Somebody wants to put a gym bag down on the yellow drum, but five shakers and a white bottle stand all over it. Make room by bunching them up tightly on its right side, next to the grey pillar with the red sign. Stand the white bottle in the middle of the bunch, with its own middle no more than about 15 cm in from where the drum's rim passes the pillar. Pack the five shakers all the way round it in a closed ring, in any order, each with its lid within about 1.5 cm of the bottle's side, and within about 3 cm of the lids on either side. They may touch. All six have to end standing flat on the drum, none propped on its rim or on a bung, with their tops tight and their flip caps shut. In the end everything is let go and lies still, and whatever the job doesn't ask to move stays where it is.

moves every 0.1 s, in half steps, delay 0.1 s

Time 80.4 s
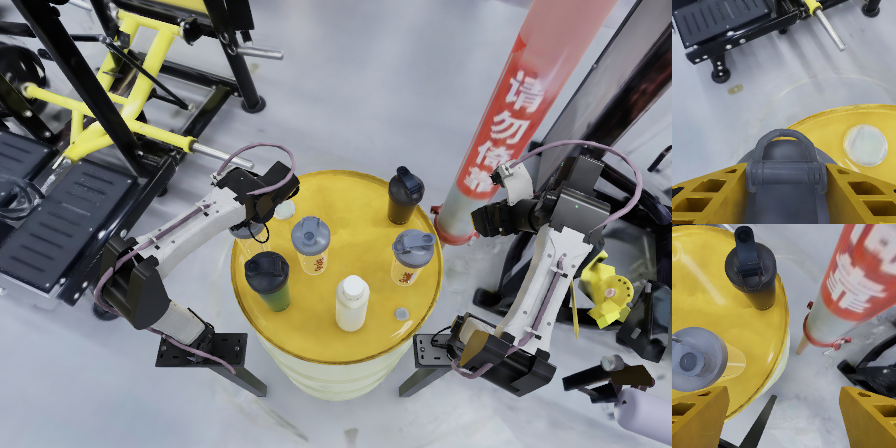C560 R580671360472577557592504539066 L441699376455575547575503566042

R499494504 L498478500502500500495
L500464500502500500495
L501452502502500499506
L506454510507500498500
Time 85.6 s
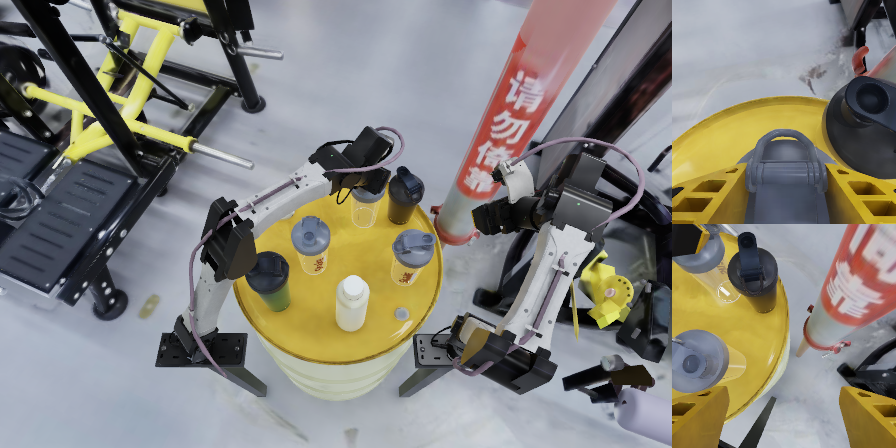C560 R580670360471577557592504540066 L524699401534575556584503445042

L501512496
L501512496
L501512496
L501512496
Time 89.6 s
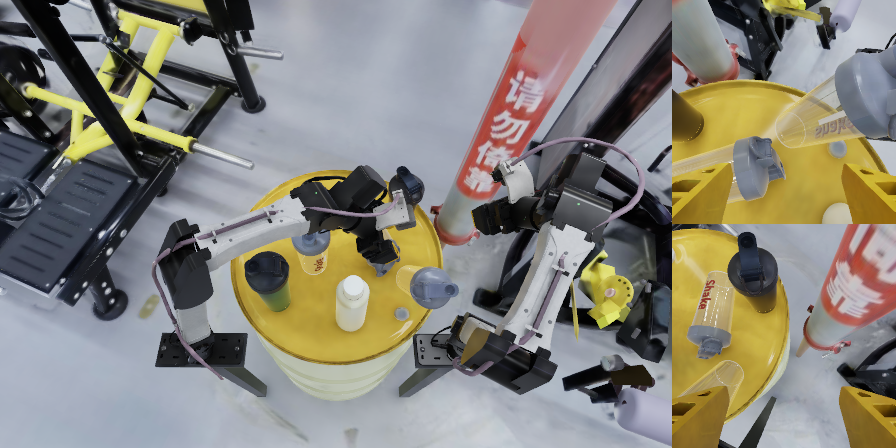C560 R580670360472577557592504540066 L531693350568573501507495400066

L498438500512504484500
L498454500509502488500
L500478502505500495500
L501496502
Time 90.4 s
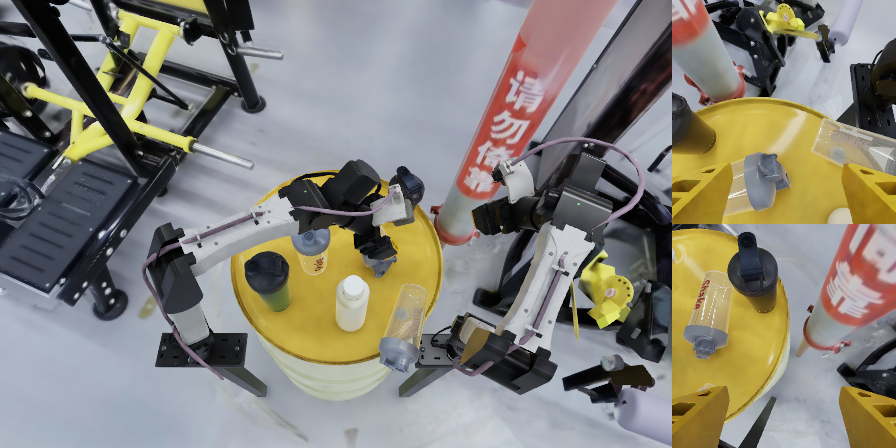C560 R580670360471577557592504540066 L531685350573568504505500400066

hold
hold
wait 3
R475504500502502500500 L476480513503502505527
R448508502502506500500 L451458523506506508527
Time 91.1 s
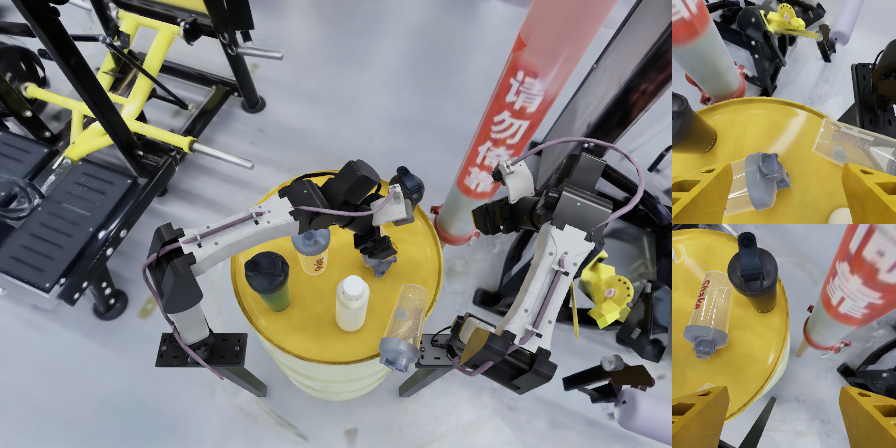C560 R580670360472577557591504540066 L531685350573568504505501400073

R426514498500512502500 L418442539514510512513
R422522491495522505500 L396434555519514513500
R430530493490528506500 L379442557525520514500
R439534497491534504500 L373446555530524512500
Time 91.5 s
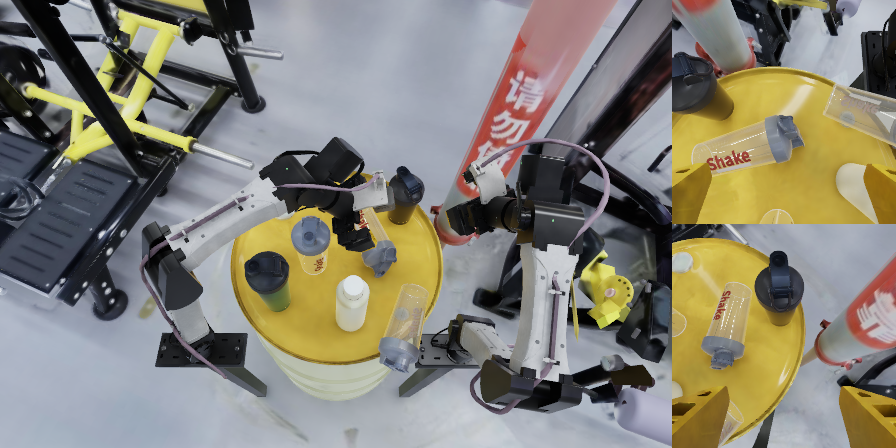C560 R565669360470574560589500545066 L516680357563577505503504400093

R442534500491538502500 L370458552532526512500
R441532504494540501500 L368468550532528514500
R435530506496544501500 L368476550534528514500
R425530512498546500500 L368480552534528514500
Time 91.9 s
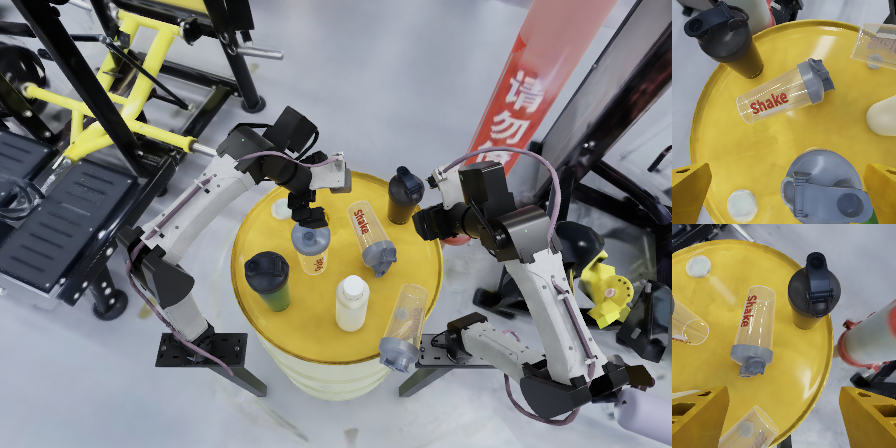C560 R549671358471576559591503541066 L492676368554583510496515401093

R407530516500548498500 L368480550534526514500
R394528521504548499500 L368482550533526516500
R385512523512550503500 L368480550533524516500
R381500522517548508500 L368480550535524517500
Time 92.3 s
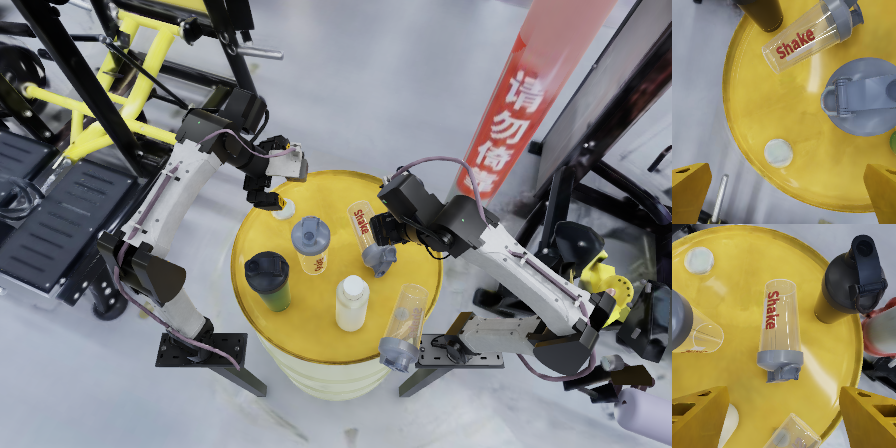C560 R529679358482581556595499531066 L469676379547586518487527405093

R377494521518546509500 L391482539530522514500
R376500519515544508500 L418484525524520512500
R372504518515540508500 L456486510515516506500
R369504515515538508500 L484490498510512502500
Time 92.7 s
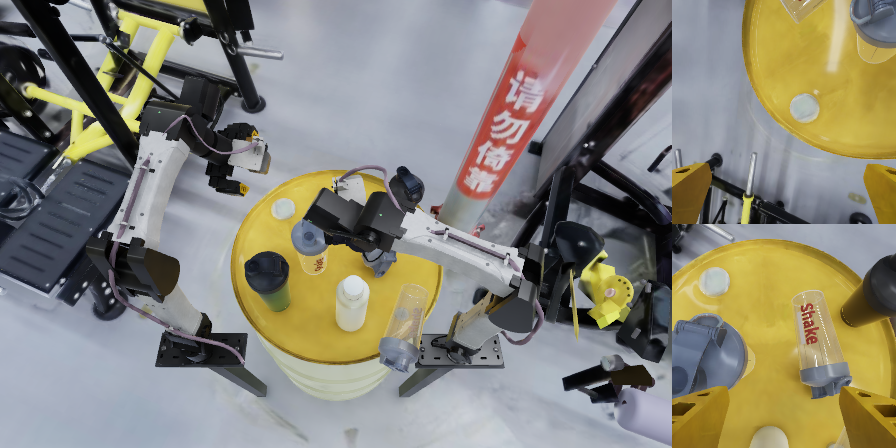C560 R505682359492579561599498516066 L451674388542587528478539410093

R394500513515532508500 L496492493504508501500
R414500514514526510500 L498494491
R456492512515518508500 L498494491
R483488510513512505500 L498494491
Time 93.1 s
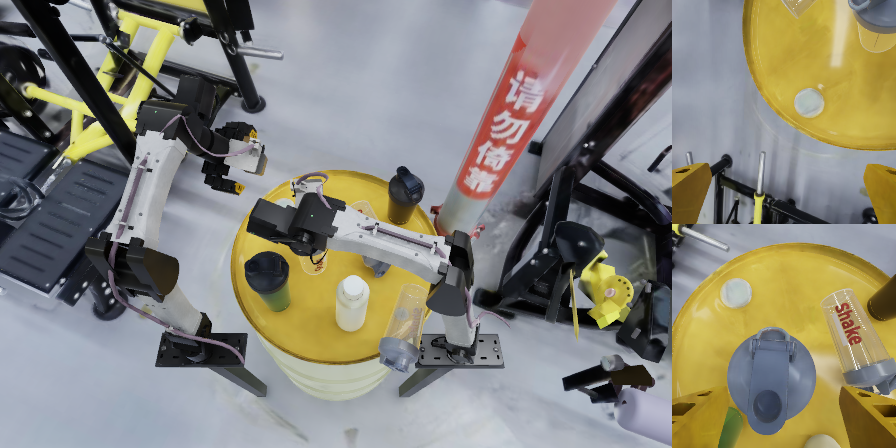C560 R487684359499578563600498503066 L450674388542587528474541413093

R498490508512508503500 L499494494
R500492508510506500500 L499492494
R501494506509504498500 L501494496
R501494506507502498500 L500494498
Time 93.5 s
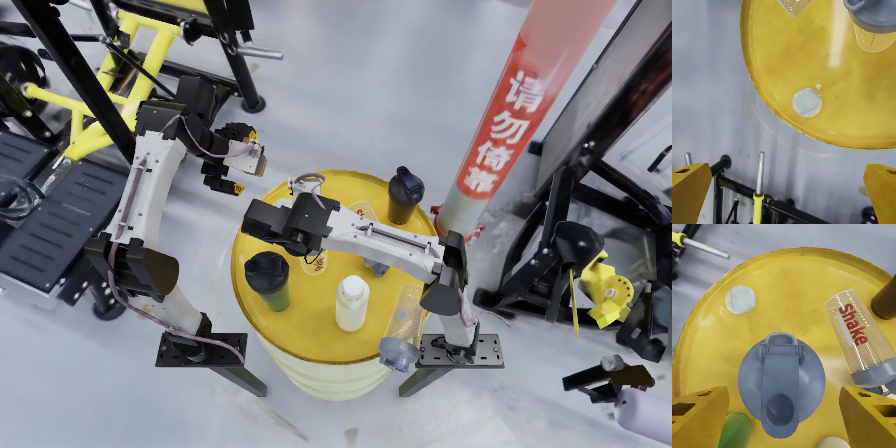C560 R486683360500576564600501500066 L449673387541587528473541413093

R499498506507502498500 L502496499
hold
hold
hold
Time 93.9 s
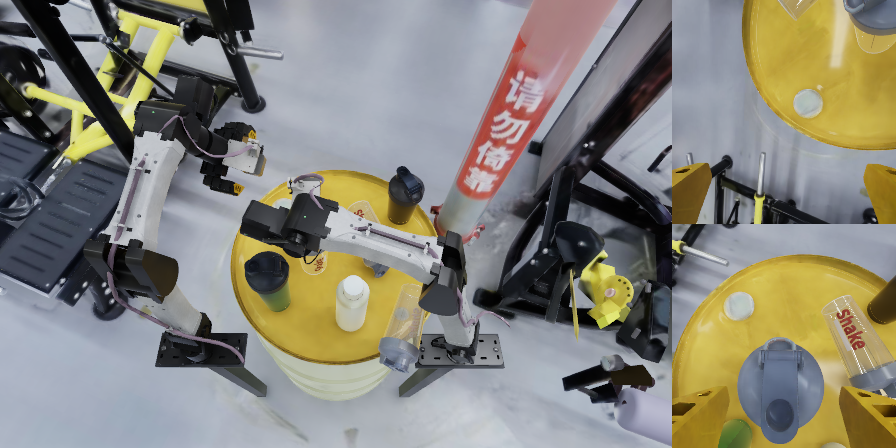C560 R486683360501574567600500499066 L450673387542586528474541413093

hold
hold
R499524514
R497550528498502501500
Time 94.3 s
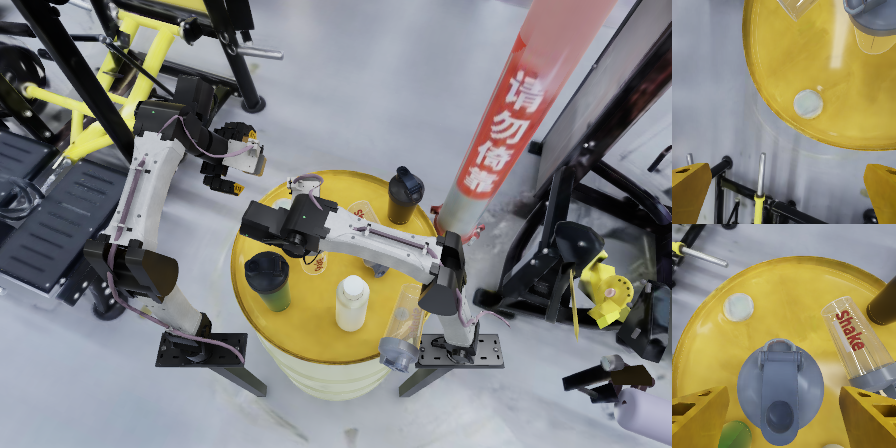C560 R486683361501574567600500498066 L450673387542586528474541413093

R505572536
R517580539496502493500
R521562532496500493500
R519544521496498493500
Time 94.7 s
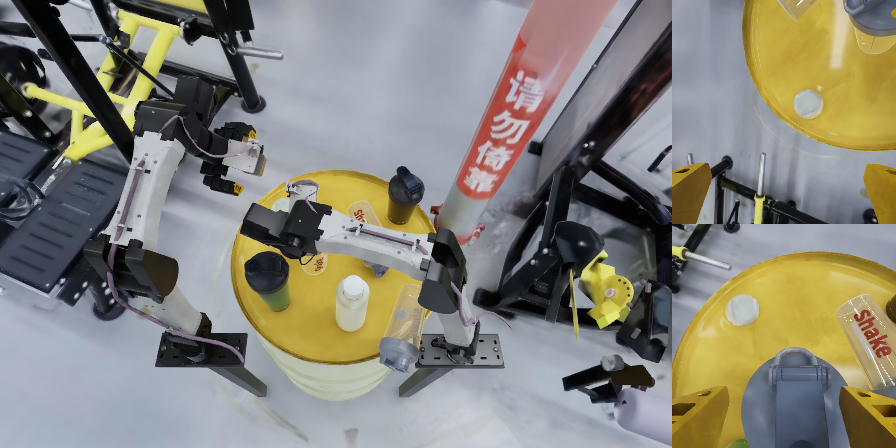C560 R484693365500573568600503497066 L450673387542586528474541413093

R518522511495496495495
R517512506495498497495
R515506506495498497491
R515504506496498499492
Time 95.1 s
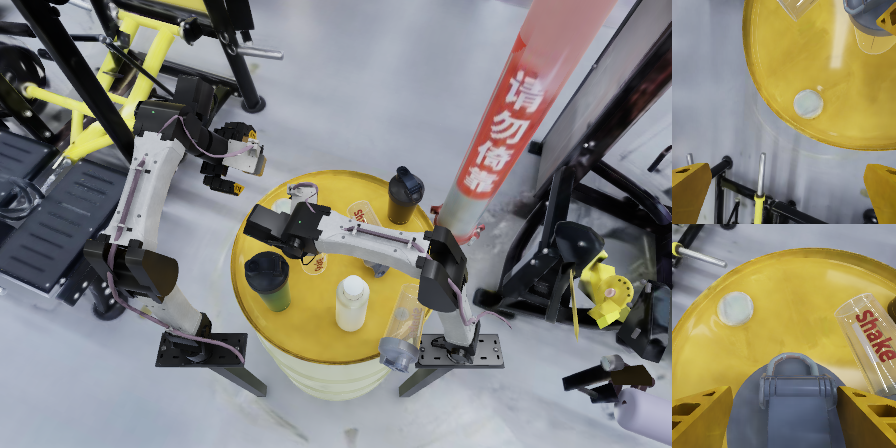C560 R484697367501573568600500497060 L450673387542586528474541413093

R513504505496500499495
R513504505
R512500503
R508498500
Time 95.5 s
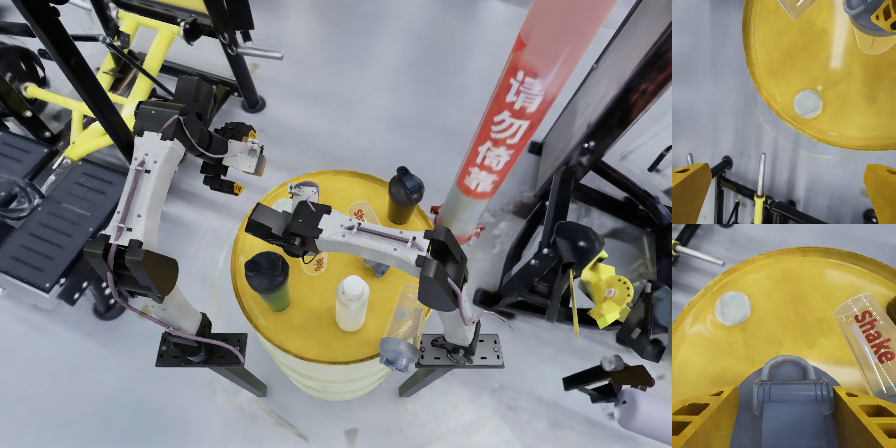C560 R485698368502574567600500497054 L450673387542586528474541413093

R504494499500498502495
R502490499500498502495
R502492500500500502491
R502496500500500502491
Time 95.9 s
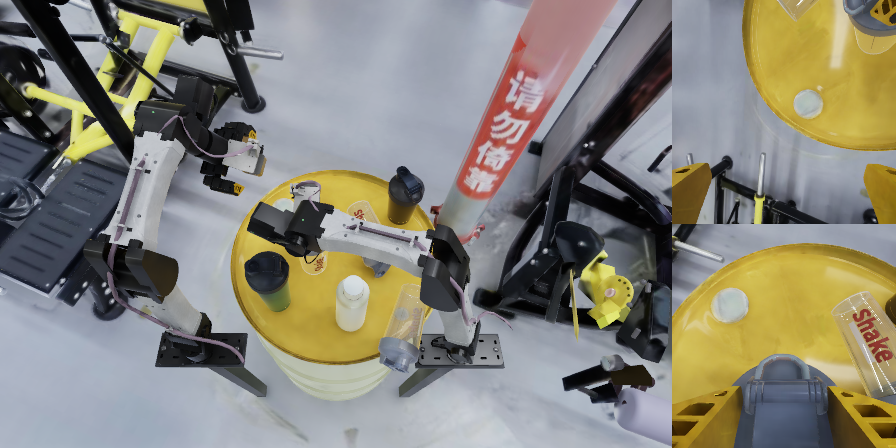C560 R486698367502575566600499498047 L450673387542586528474541413093

R500498500500500500491
R500498500500500500491
R500498500502500500495
R500498500502500500495
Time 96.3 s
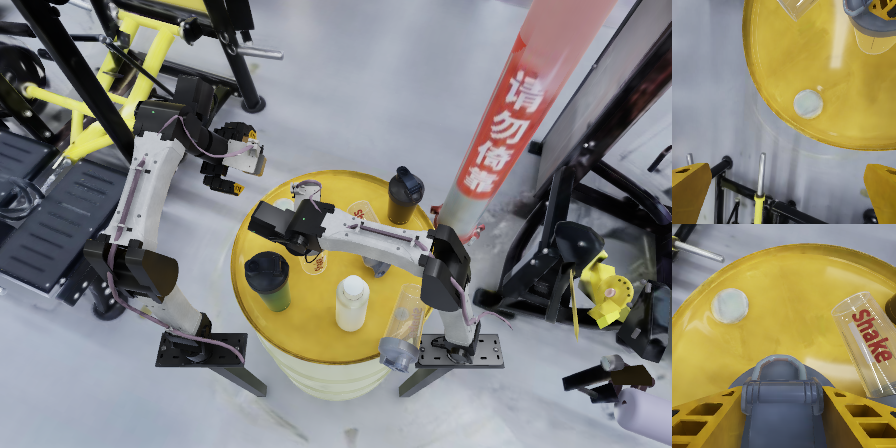C560 R486698368502575566600500498042 L450673387542586528474541413093

R500488500500500500495
R500476500502500500506
R498464500
R493450502
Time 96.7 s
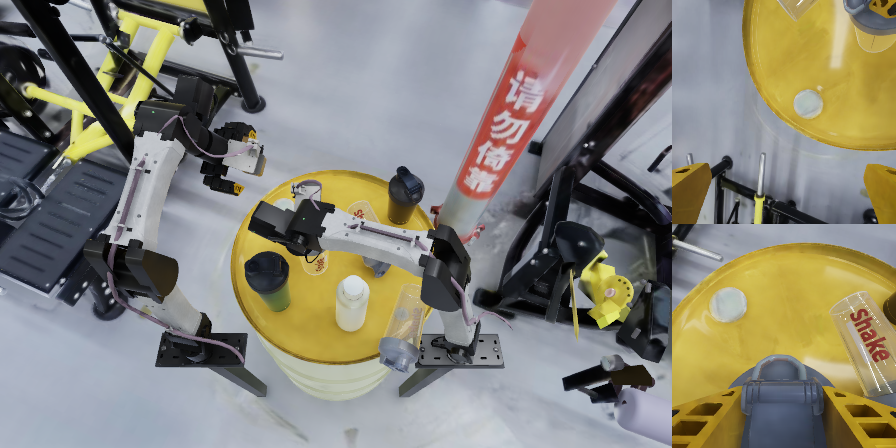C560 R487697367503576565600498498042 L450673387542586528474541413093

R488454505504500507500
R486470507504500507500
R491486504
R491486504
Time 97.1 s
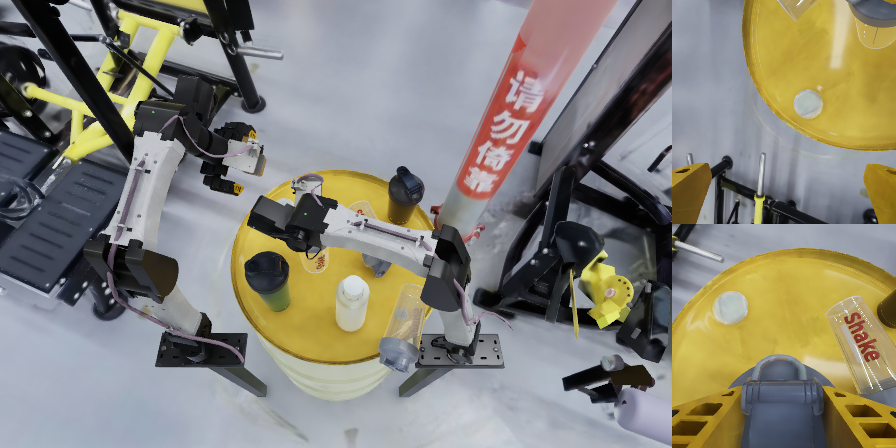C560 R487693367502576566600499498042 L450673387542586528474541413093

R493486504
R493486504
R493490504
R495494503
hold
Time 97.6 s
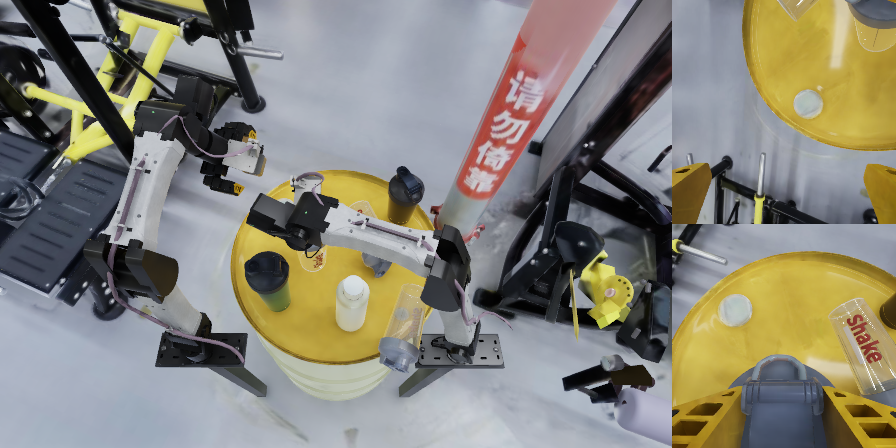C560 R486691367500575566600501498042 L450673387542586528474541413093

R500504502
R500504502
R500504502
R500504502
R498504501
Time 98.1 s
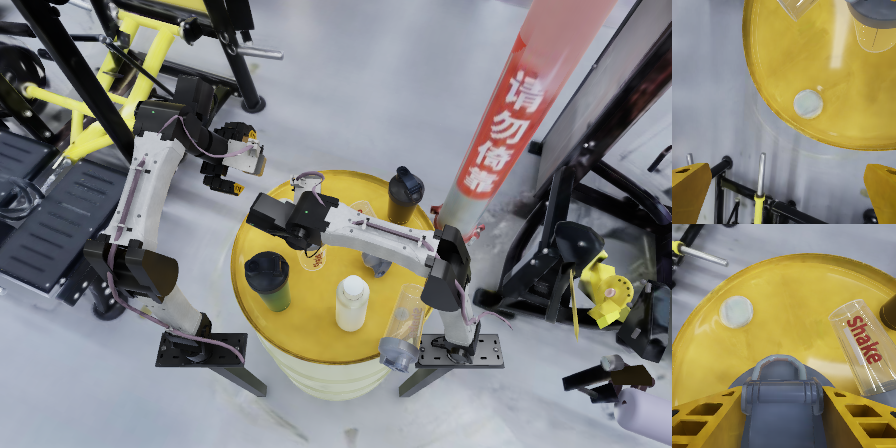C560 R486691367500575566600501498042 L450673387542586528474541413093

R498504500
R498506500
R498504500
hold
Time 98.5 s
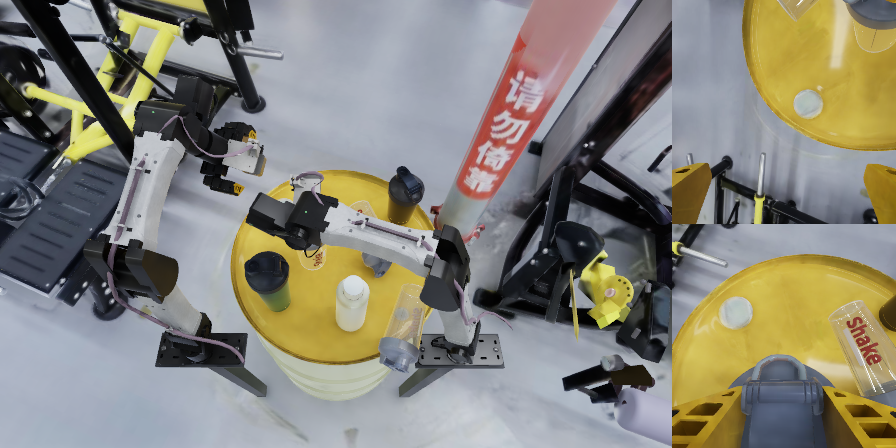C560 R486691368501575567600501498042 L450673387542586528474541413093

hold
hold
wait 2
R504478501
R506458501
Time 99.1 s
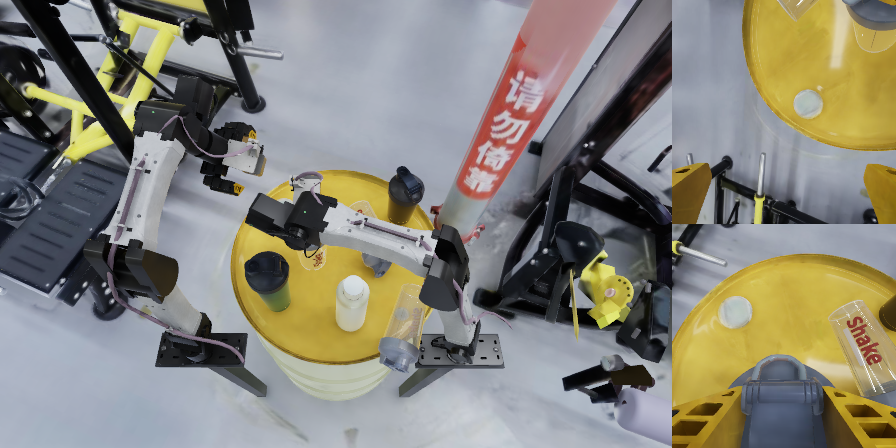C560 R486691368501575566600500498042 L450673387542586528474541413093

R508420502
R510396502
R525398506
R538412512
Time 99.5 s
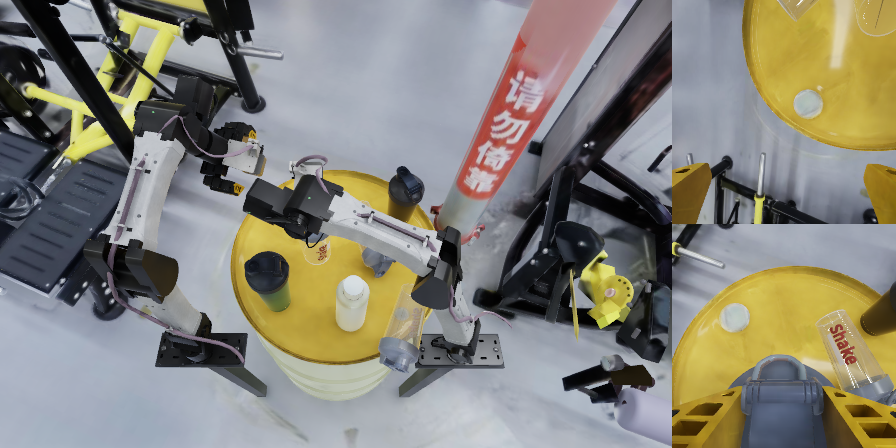C560 R488677367502575566600499498042 L450673387542586528474541413093

R572446516
R594470519
R622484514
R641482506
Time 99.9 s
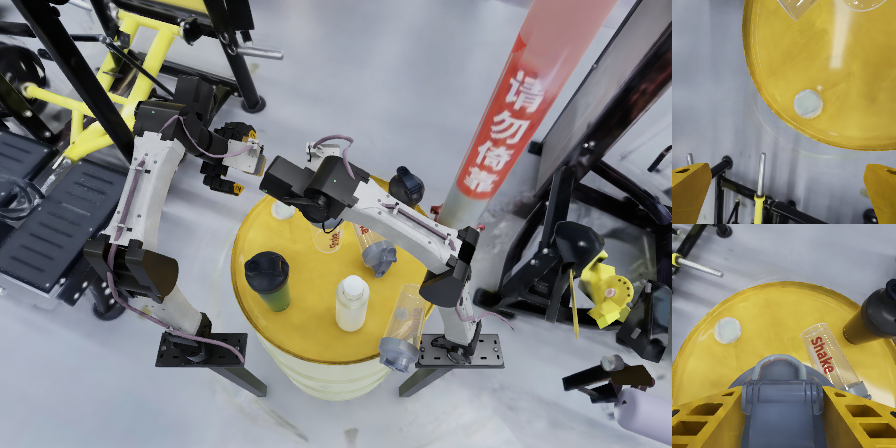C560 R499669370503574567600499497042 L450673387542586528474541413093

R646484503
R644494501496494499500
R636504501495490497500
R631510502495488497500
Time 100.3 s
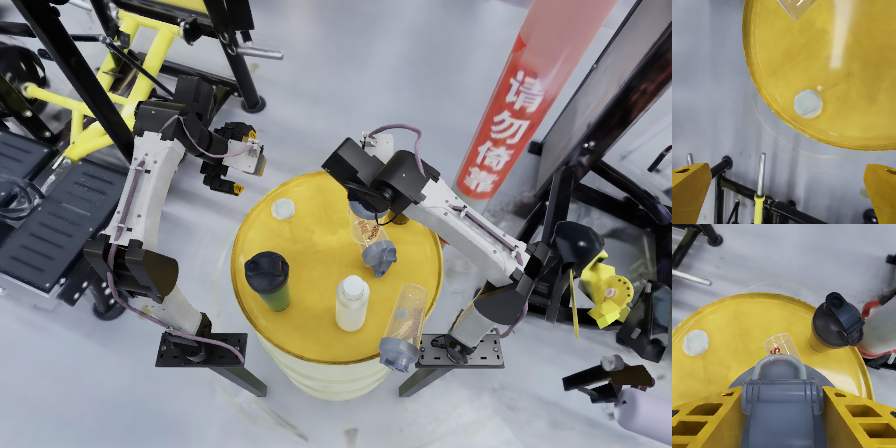C560 R523665373503573568600502494042 L450673387542586528474541413093

R628512501494488499500
R626512498492486498500
R606520495492484498500
R588528495494482501500
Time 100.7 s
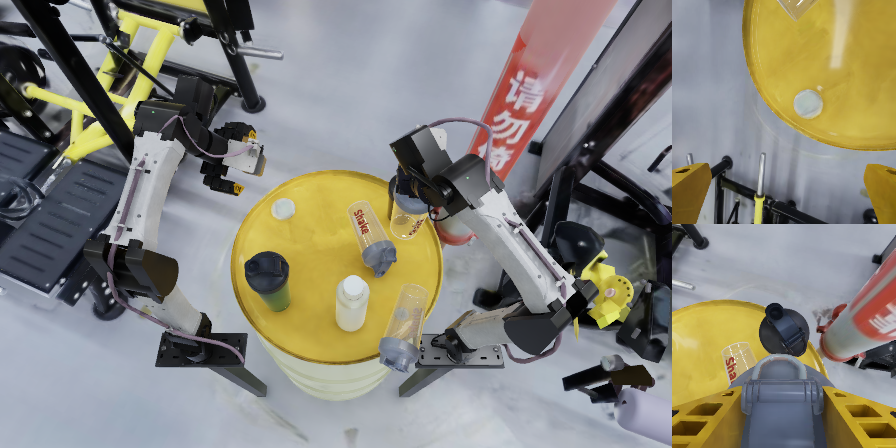C560 R547665376505573568600501491042 L450673387542586528474541413093

R549560492494480501500
R523588491493482502500
R499620487491482502500
R493636486493486504500
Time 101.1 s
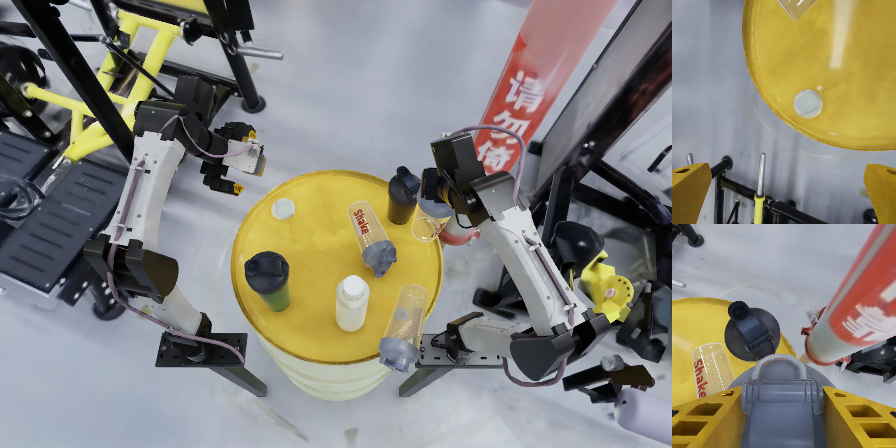C560 R558673377504573568600500494042 L450673387542586528474541413093

R493622494493490504500
R495600503495492505500
R497564514497494505500
R496548516497494505500
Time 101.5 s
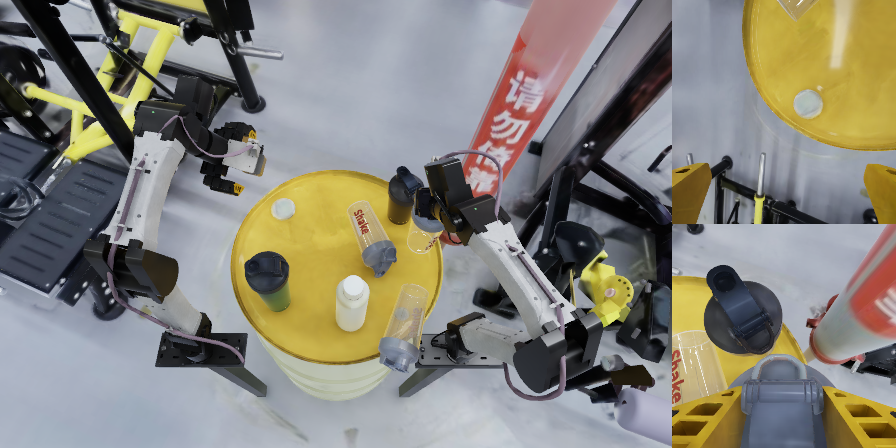C560 R558690379502574567600500497042 L450673387542586528474541413093

R494540509495494505500
R494542499495494505500
R494540492493496504500
R494536492495496505500
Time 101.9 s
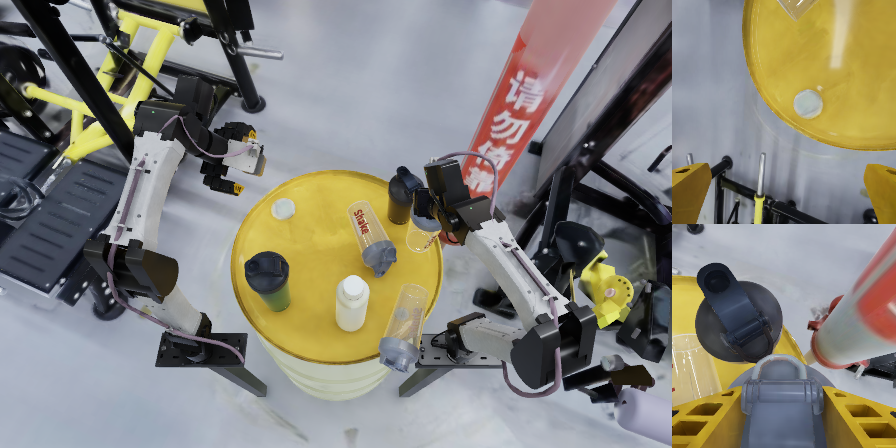C560 R558694381502574567600500498042 L450673387542586528474541413093

R494528492497496505500
R494526492497496505500
R494522492497496505500
R494520492497496505500
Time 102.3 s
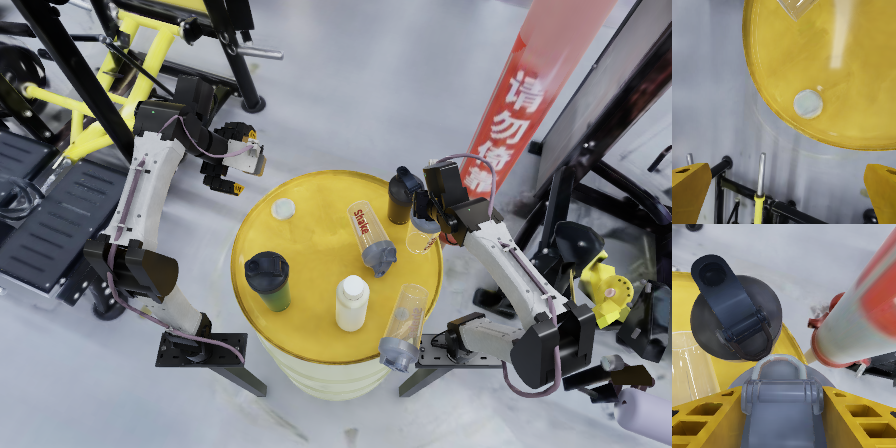C560 R558695381502574567600499498042 L450673387542586528474541413093

R494520492497496505500
R494520492497496505500
R496514493497496505500
R497504495
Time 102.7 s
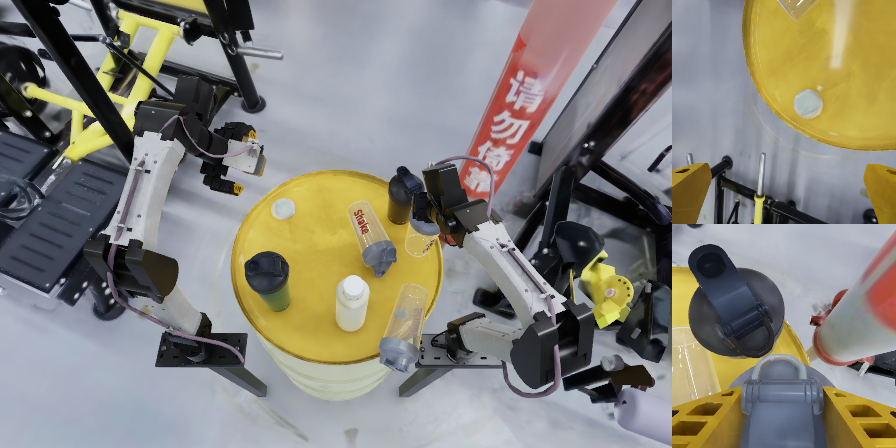C560 R558697380501575566600500498042 L450673387542586528474541413093

hold
R497502497
hold
hold
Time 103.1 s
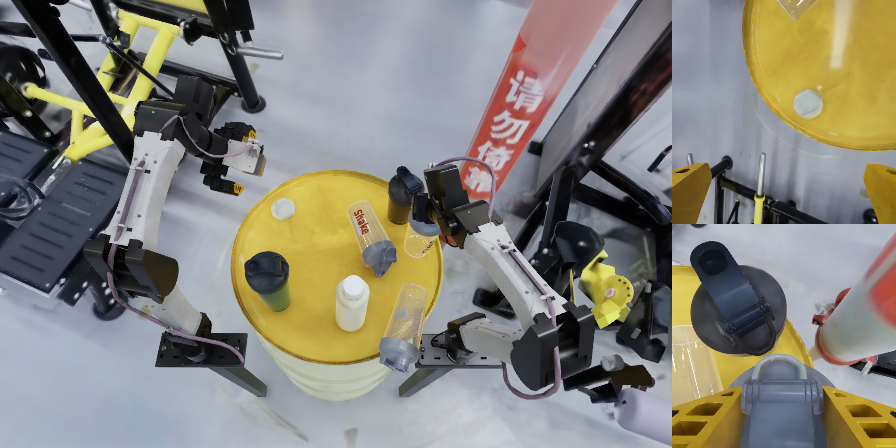C560 R558698380500575566600501499042 L450673387542586528474541413093

hold
R500502500500500500525
R500500500500500500525
R502500499500502498513
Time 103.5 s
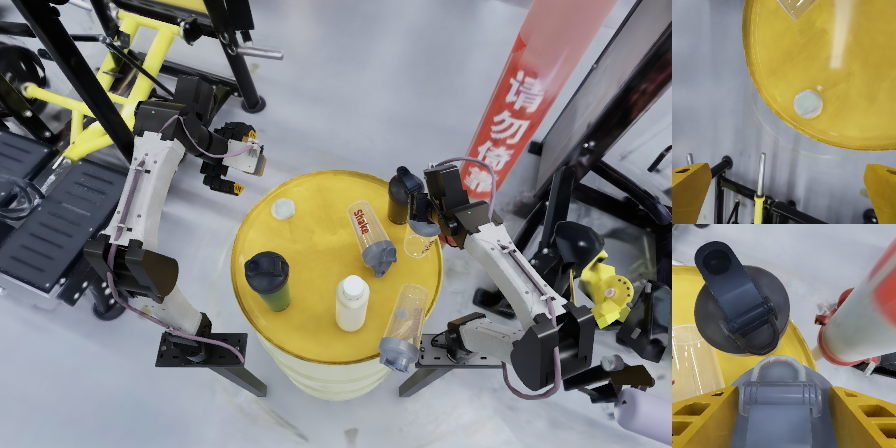C560 R557698380498575566600502500059 L450673387542586528474541413093

hold
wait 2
R502468500504502501500 L525512490501510502500
R500436500510502502500 L552524480505520505500
R497394489512500503500 L586542468508534508500
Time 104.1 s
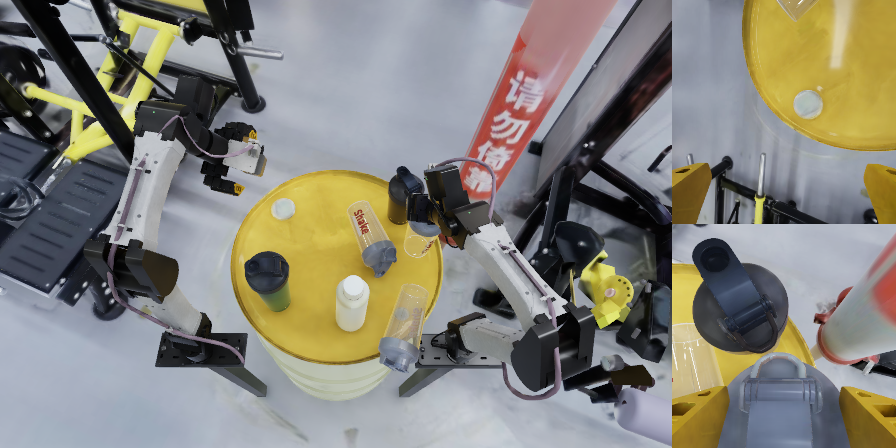C560 R558698379499576565600502500066 L451673387543586528472542414093

R496358483517500506500 L604552454510542511500
R490358467517494506500 L610556449514546512500
R478376457517486508500 L608558448516546512500
R452418435509460504500 L605558450516546512500
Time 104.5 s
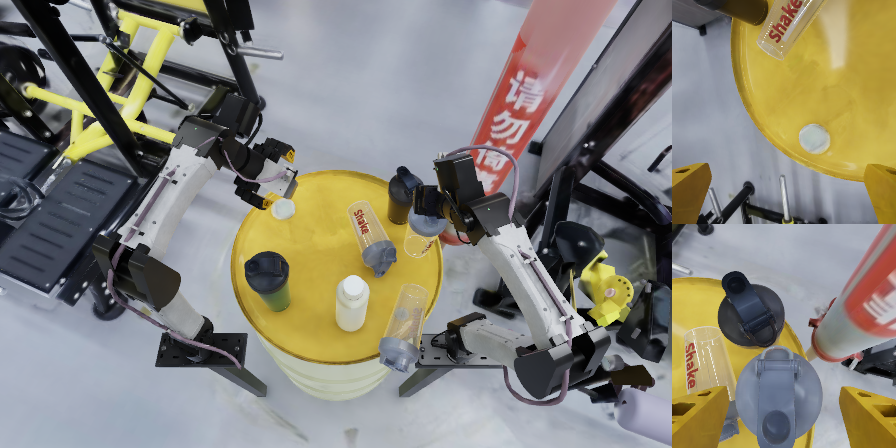C560 R558681374497574568600502501066 L470681381546586522452545425093

R429448419504440501500 L605558452517546513500
R409468401500420498500 L604566456518544511500
R398470396498410500500 L601580457516542512500
R397470392498408500500 L594602463513538515500
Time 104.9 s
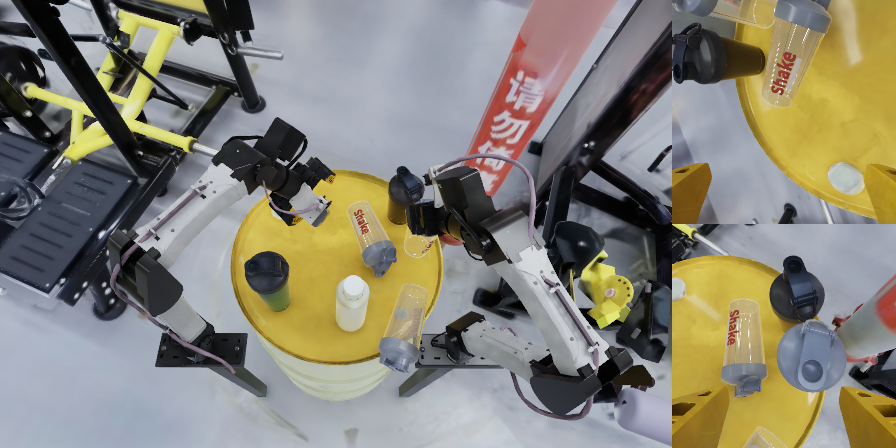C560 R548675360478574564595502530066 L490687374550584520434552446093

R397468392496406499500 L588620468510534517500
R415468409500422502500 L578630476510528517500
R431466427501438502500 L571636480508524516500
R457472456501462502500 L555628487506516516500
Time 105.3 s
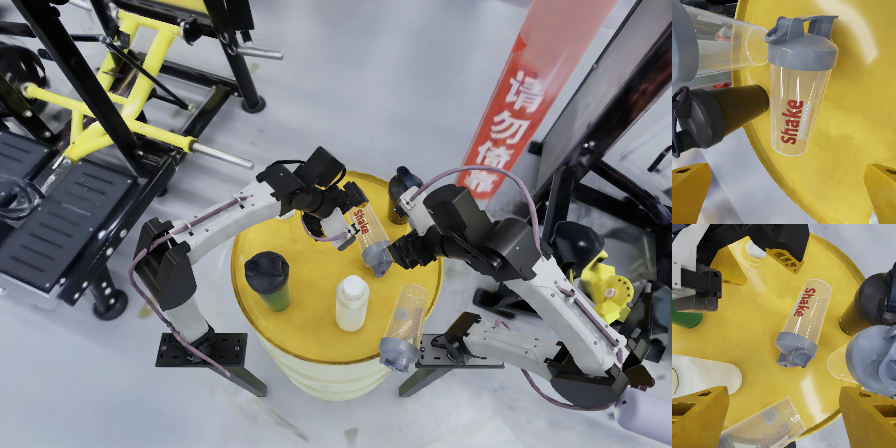C560 R534673345455576547573502568066 L507701370552584517425554463093

R477474478501478504500 L543620492502512515500
R486480490501488504500 L532602497501506513500
R490484491500492502500 L525590500501504511500
R489484493500492502500 L517578498500502508500
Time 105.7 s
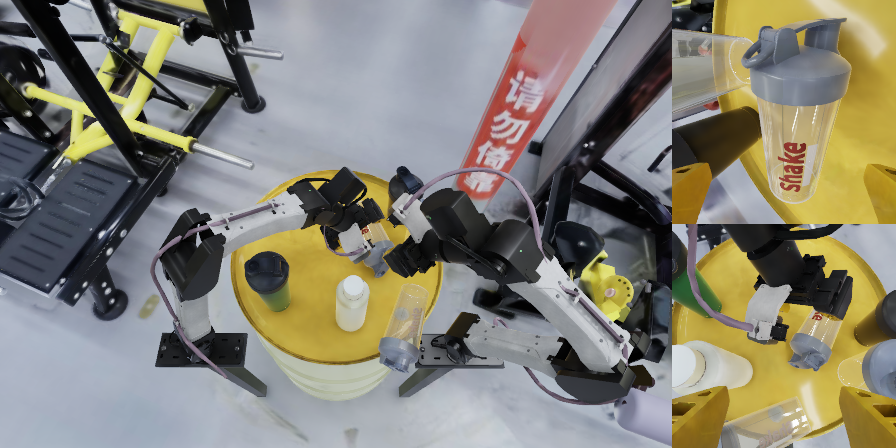C560 R531671341450576542566502575066 L516716370550585517421553468093

R491484496500494502500 L511570497498502508500
R491486496501494504500 L507562496498502508500
R495494495 L506556493498502508500
R497498497 L500546490498502508500
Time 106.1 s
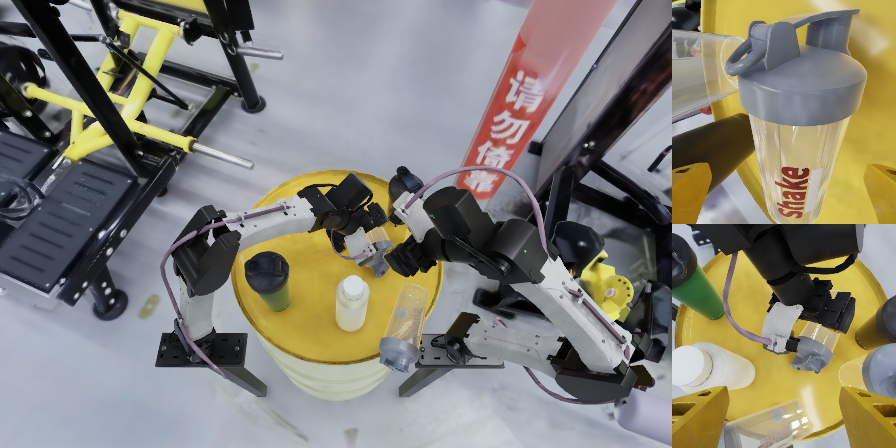C560 R530669341448574542565502576066 L519722371550585517421553469093

L499538489498500508500
L496534491498500508500
L496534491498500508500
L496534491498500508500
